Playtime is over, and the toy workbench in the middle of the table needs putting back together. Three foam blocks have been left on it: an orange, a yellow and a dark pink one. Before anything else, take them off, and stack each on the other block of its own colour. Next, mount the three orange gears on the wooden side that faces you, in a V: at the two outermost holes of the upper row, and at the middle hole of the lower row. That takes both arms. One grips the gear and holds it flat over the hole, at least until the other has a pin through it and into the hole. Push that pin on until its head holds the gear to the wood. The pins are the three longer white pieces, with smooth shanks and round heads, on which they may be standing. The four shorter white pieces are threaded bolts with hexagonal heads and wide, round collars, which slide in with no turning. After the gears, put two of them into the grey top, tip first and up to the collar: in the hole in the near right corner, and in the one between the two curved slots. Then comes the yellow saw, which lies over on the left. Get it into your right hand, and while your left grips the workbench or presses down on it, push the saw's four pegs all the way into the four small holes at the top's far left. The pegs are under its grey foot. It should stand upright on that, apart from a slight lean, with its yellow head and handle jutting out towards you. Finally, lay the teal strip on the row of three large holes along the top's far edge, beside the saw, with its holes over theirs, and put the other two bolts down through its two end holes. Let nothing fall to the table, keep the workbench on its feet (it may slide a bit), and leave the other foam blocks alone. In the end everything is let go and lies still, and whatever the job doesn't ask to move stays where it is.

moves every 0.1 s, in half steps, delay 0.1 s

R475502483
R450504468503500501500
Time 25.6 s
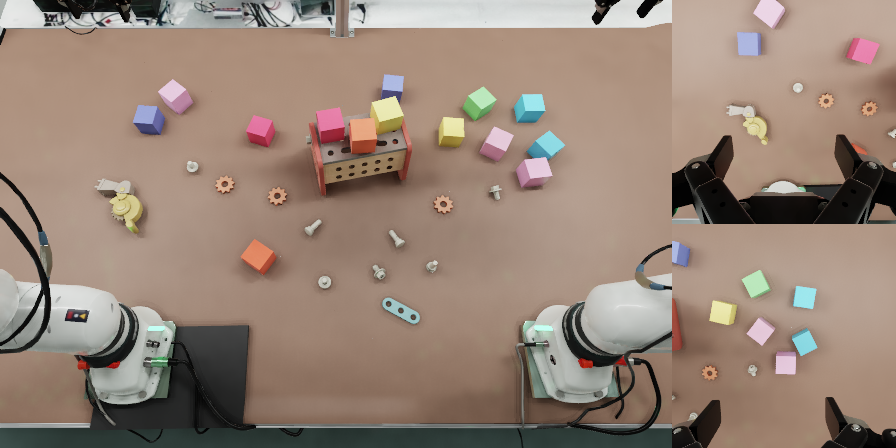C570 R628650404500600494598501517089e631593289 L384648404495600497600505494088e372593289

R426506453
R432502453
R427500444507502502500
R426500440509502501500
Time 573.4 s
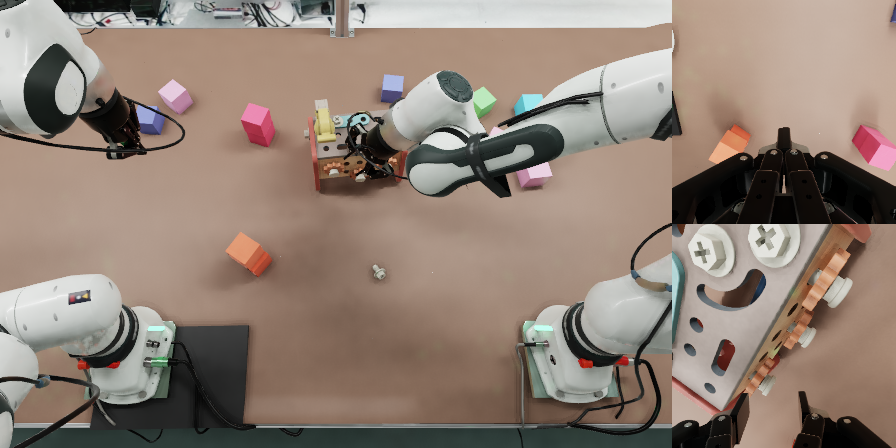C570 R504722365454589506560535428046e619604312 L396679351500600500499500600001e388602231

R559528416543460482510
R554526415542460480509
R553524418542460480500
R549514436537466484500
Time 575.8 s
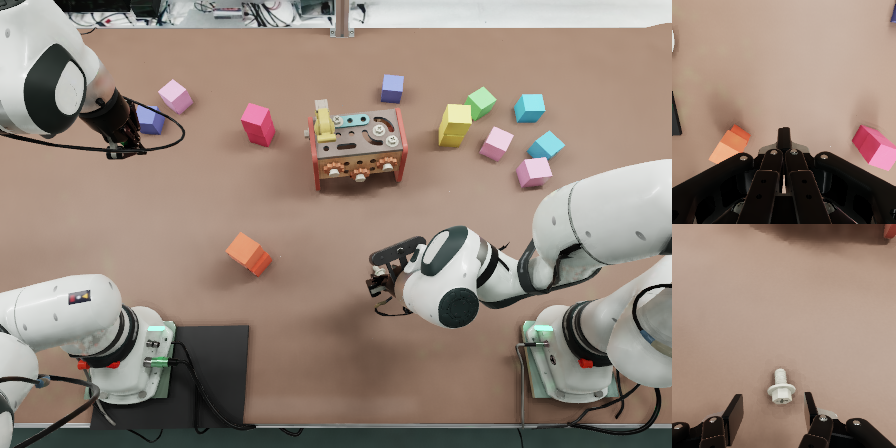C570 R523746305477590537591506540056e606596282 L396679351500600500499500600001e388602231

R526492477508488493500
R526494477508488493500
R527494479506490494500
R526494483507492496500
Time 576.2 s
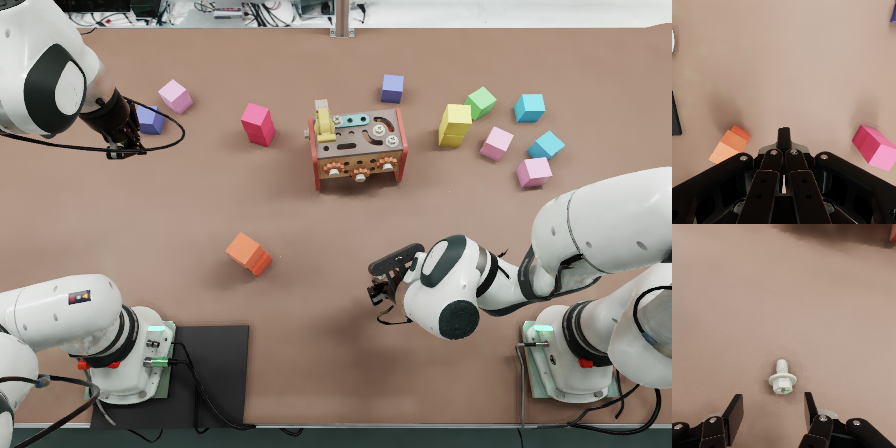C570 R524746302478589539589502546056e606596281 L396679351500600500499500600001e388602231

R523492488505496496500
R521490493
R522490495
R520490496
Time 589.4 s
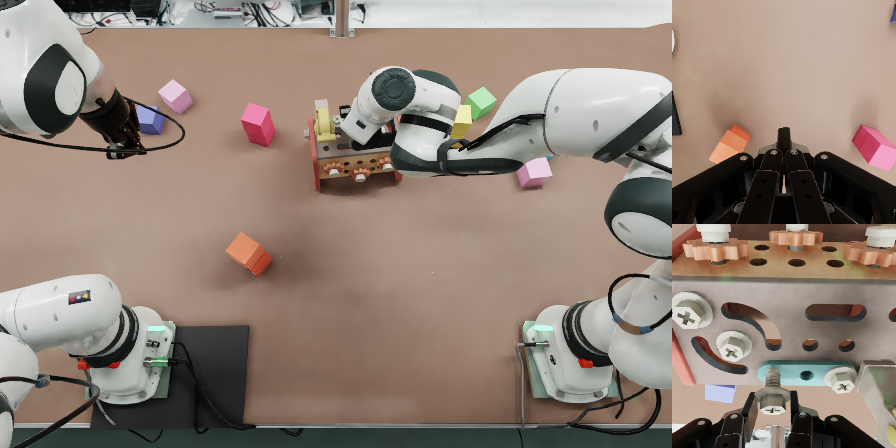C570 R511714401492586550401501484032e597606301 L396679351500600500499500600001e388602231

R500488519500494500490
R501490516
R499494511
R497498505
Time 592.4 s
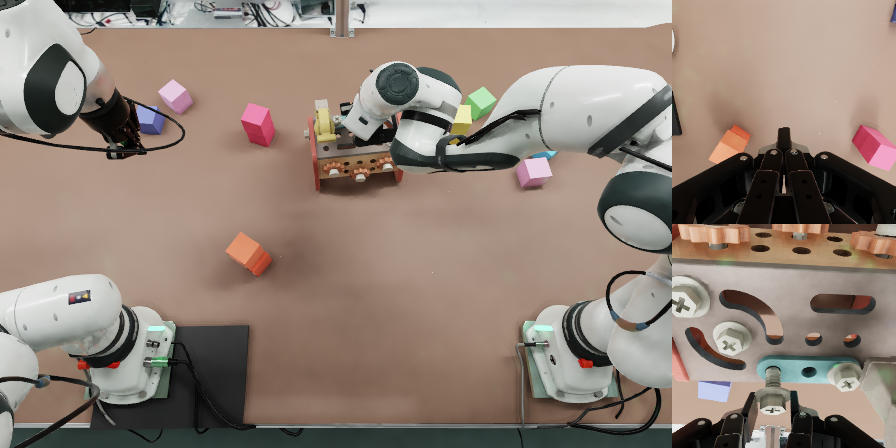C570 R511715404490587549402500481032e597607303 L396679351500600500499500600001e388602231

R499500503
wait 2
R497500503
R497500505
R497500505
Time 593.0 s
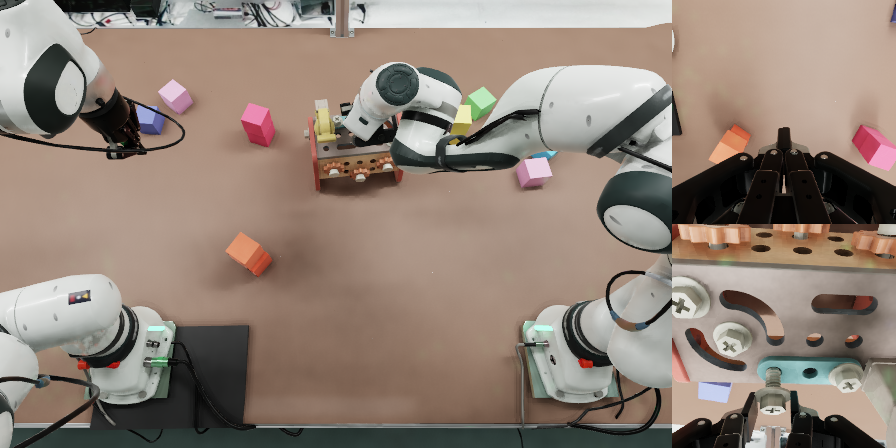C570 R511715404490586549402500481032e597607303 L396679351500600500499500600001e388602231

R497500505
R497500505
R497500503503500501490
R496502501508500504490
R497502499509500503490
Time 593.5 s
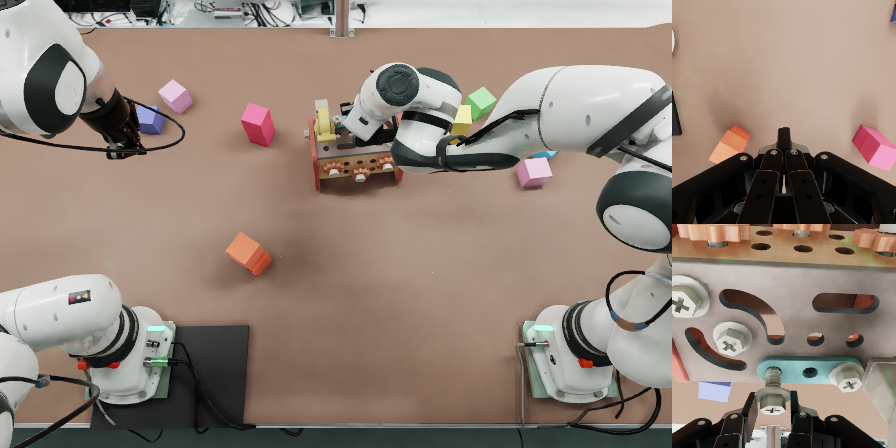C570 R511715404490586550402499481032e597607303 L396679351500600500499500600001e388602231

R500504494512500505490
R503506489509500503490
R506504485510500505490
R506502487507500502490
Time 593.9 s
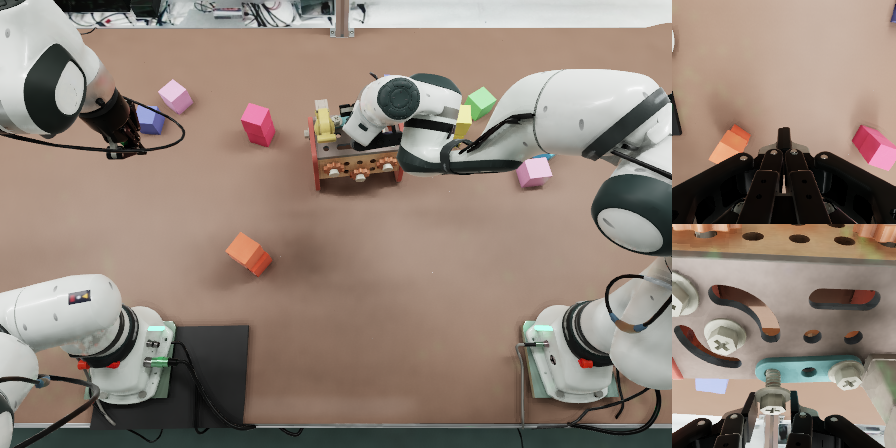C570 R510716405488582556402498481032e595608302 L396679351500600500499500600001e388602231

R507502489
R508500491
R508500491
R508500491
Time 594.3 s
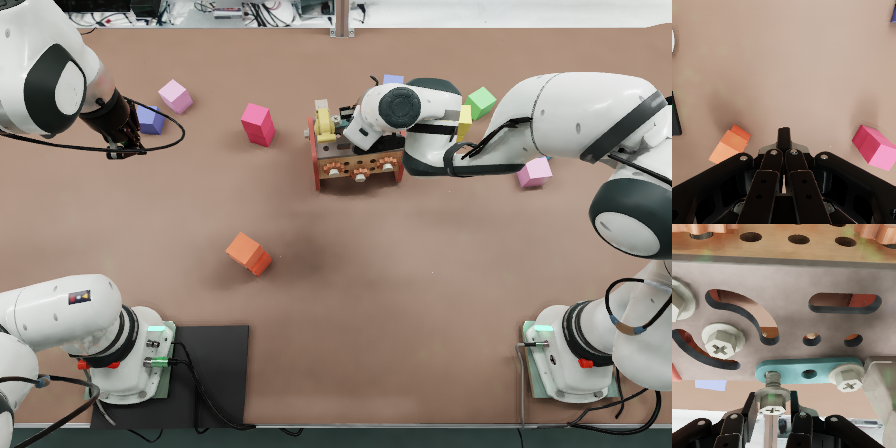C570 R510716405487580558402498481032e595608301 L396679351500600500499500600001e388602231

R508500491
R508500491
R508500491
R508500491
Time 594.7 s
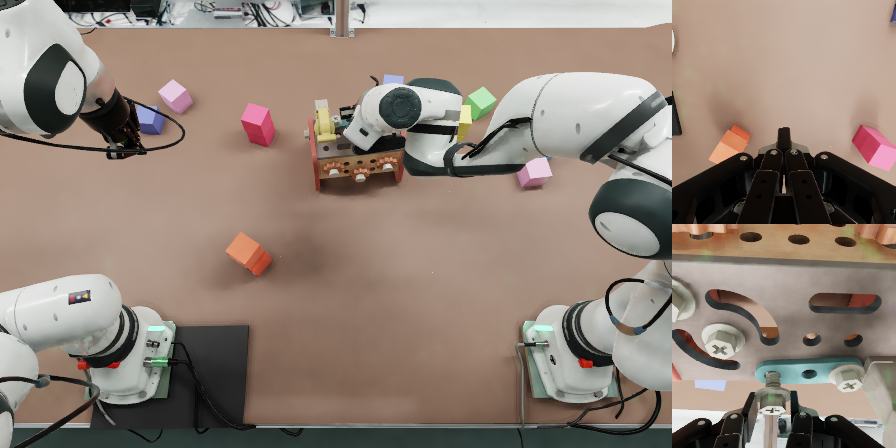C570 R510716405487580558402498481032e595607301 L396679351500600500499500600001e388602231

R508500491
R506500494
R503500497
hold
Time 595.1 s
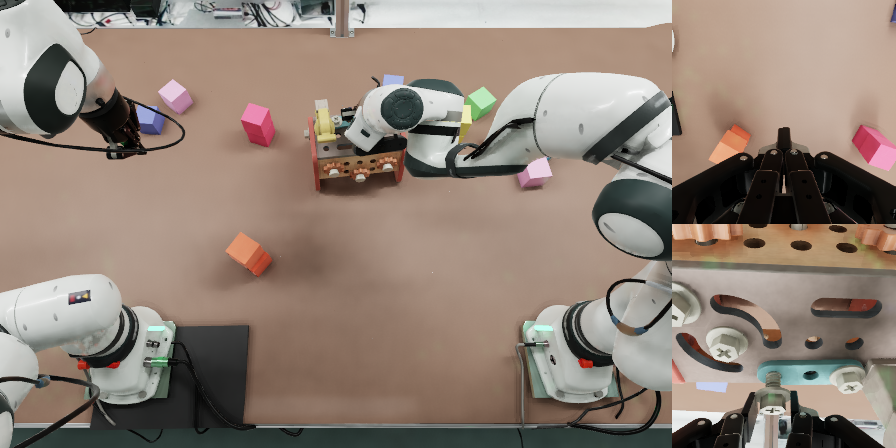C570 R511716404487581558402498481032e595607301 L396679351500600500499500600001e388602231

R499496503
R497492505
R497492505
R497492505
R497494505
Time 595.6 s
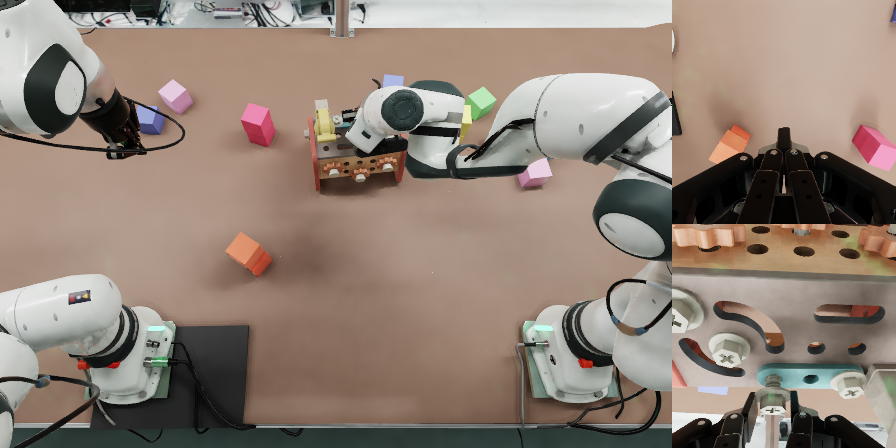C570 R512717403487581557402498481032e595607301 L396679351500600500499500600001e388602231

R497496503
R499498503
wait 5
R498502501489500497490
R498502501477500493490
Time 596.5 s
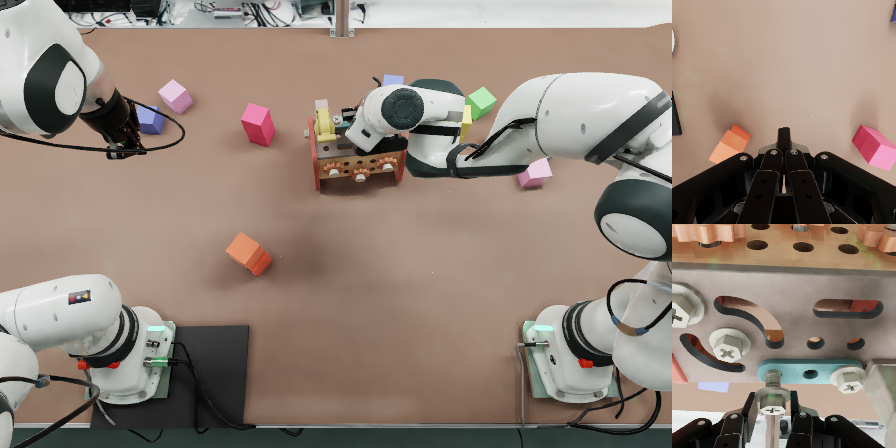C570 R512716404488581557402498482032e596607301 L396679351500600500499500600001e388602231

R496504499477498493490
R494502502484496497490
R495506504492496501490
R499514503494496500490
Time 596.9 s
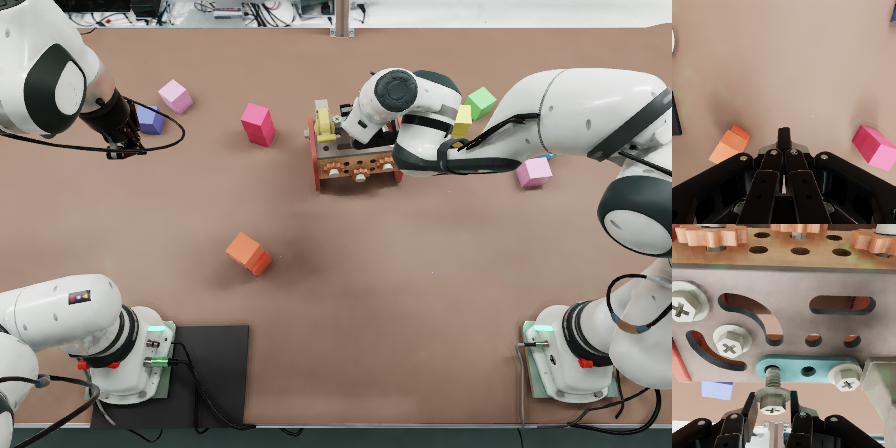C570 R511715403491585551402500483032e597607302 L396679351500600500499500600001e388602231

R498516501494496500490
R496516501494496500490
R497514503
R496512506
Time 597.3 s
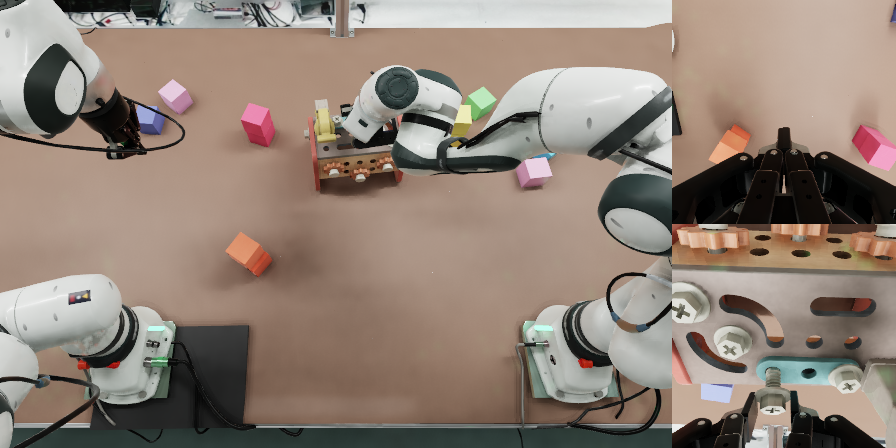C570 R512716403491586550402500482032e597607302 L396679351500600500499500600001e388602231

R494510506
R494508506
R492506507
R494504506
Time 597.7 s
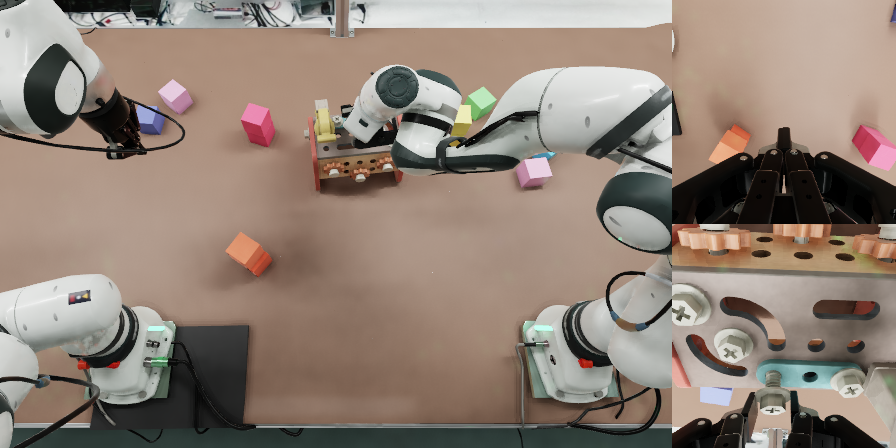C570 R512716403491587549402500482032e597607303 L396679351500600500499500600001e388602231

R494504506
R494504508
R496504506
R496504506
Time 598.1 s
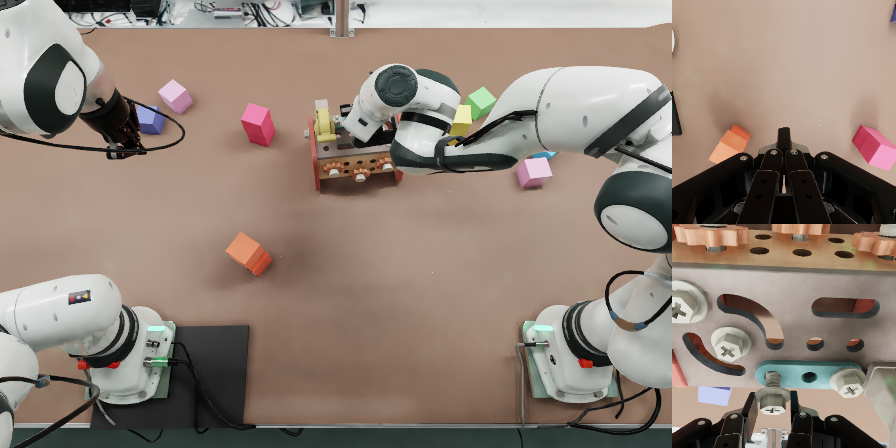C570 R511717404491587549402500481032e596608303 L396679351500600500499500600001e388602231

R497502503
R497500503
R496498501
R497498503
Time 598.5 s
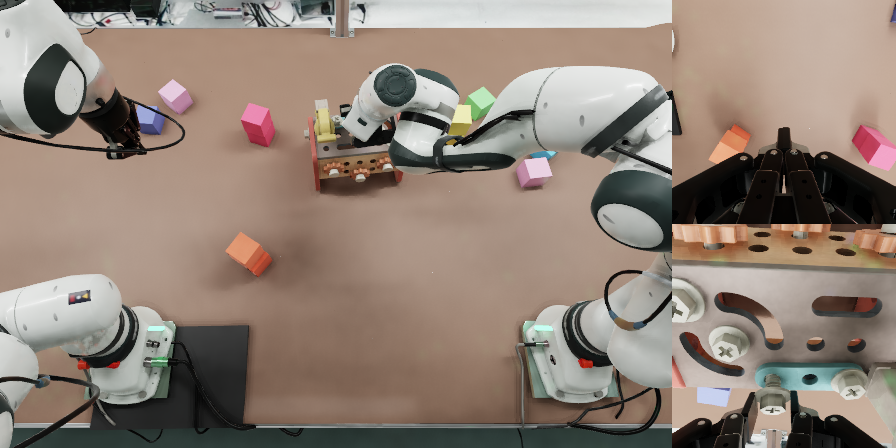C570 R511717404491587549402500481032e596608304 L396679351500600500499500600001e388602231

R498498501505500503490
R498498501510500505490
R497498499515500506490
R503500497519500506490
R506500492519502506490
R507500489519502506490
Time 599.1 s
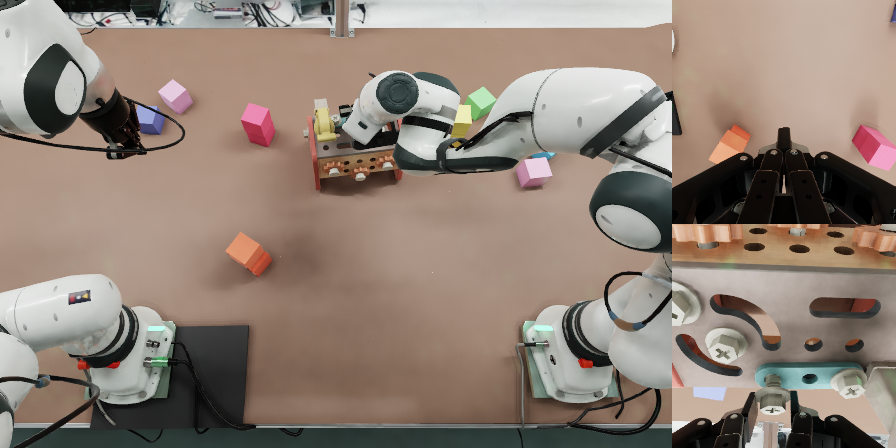C570 R510717405488583554402499480032e595608303 L396679351500600500499500600001e388602232

R506498487516502505490
R508498487515502506490
R508498487512502505490
R508498487513502506490
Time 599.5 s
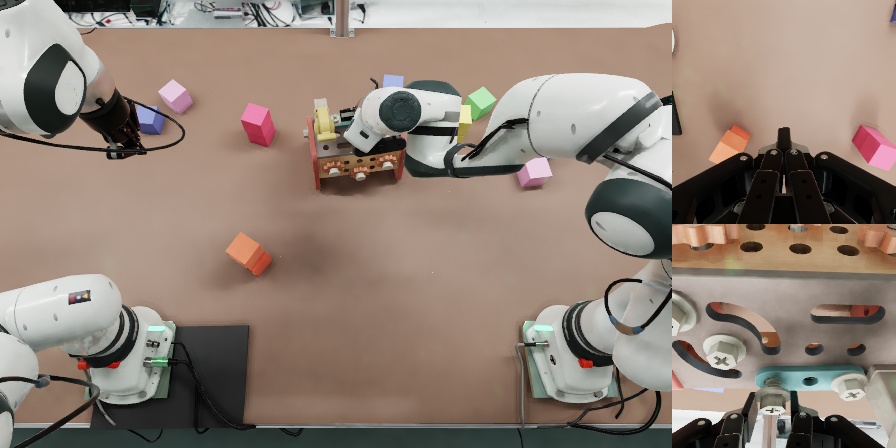C570 R510718405486580559402498480032e594608301 L396679351500600500499500600001e388602232

R508498487512504505490
R508498485513504506490
R508500485510502505490
R508500485511502507490
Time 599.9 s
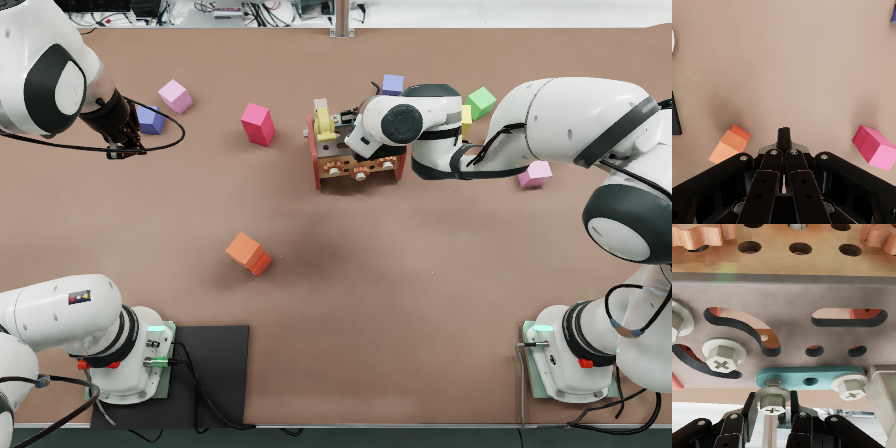C570 R510718404486576563402498480032e593608300 L396679351500600500499500600001e388602232

R508500487508502506490
R509500489506502504490
R507500489
R507498489
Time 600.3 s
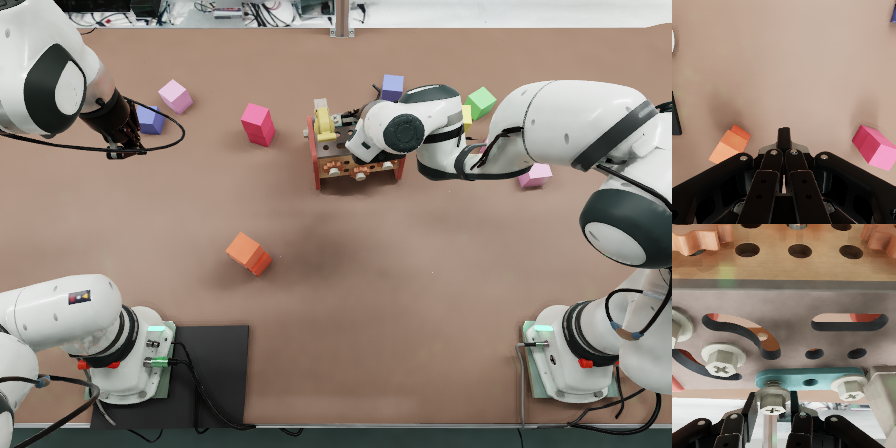C570 R510718404485574566402497480032e592608299 L396679351500600500499500600001e388602232

R507498489
R506498492
R506498494
R504498494
